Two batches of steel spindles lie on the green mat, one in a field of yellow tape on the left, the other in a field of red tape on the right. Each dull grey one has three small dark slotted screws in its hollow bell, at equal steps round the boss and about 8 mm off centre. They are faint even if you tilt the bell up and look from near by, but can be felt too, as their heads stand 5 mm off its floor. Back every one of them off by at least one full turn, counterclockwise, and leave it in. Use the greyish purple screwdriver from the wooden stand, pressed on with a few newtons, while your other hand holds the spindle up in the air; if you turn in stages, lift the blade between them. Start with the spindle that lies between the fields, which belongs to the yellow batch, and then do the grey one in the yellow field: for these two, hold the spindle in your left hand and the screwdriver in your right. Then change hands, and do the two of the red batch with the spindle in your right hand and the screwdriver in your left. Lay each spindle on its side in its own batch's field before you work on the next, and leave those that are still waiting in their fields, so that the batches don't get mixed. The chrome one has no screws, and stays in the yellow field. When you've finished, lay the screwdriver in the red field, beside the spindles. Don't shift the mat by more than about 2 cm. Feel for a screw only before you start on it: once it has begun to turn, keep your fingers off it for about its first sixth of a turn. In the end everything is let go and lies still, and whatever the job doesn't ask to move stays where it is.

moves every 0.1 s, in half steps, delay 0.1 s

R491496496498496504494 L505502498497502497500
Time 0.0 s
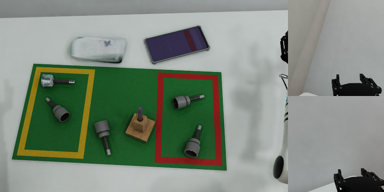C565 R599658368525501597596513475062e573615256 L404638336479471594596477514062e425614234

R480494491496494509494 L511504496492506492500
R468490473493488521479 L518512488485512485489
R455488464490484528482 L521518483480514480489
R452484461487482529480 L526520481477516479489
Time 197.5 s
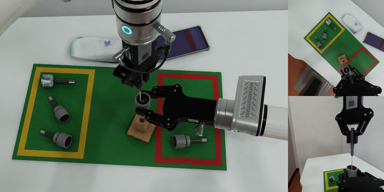C565 R500641318405519524525500597031e592609249 L500620318501600500557500582010e460543285

L497500503500390500491
L497500503499390502491
L497498503499392502491
L497498501499392502491
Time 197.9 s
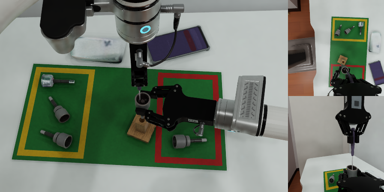C565 R500641318405519524525500597031e592609249 L500620319501600500477500597010e460543285

L498500499500392500491
L498500499500392500491
L498498499500392500491
L500498500500392500491
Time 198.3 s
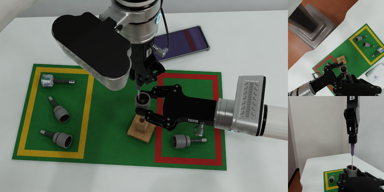C565 R500641318405519524525500597031e592609249 L499620319500600500412500548010e460542285

L500498500500440500491
L503498499500488500491
hold
hold
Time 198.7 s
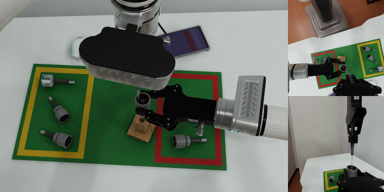C565 R500641318405519525525500597031e592609249 L499620319500600500403500524010e460542285

L501486498
L501472498
L503478497
R502512501 L509490495
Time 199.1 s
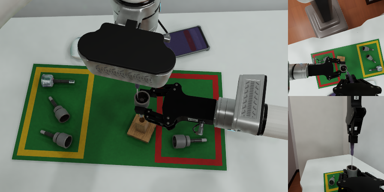C565 R499639318404517524525500597031e592609249 L499617319499600500403499524010e460541285

R503516499 L514494493499516497491
R503516499 L517494490499530497491
R503514499 L516494489499564497491
R503514499 L512496492499596497491
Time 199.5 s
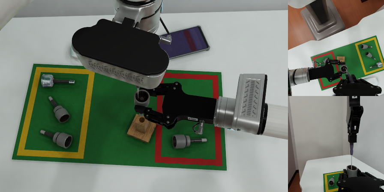C565 R500639319405517525526500597030e592609249 L500617318500600500413500549010e461541285

R501512494 L505498498500602500491
R500508496 L503498499500602500491
L503498499500602500491
L503496499500600500491
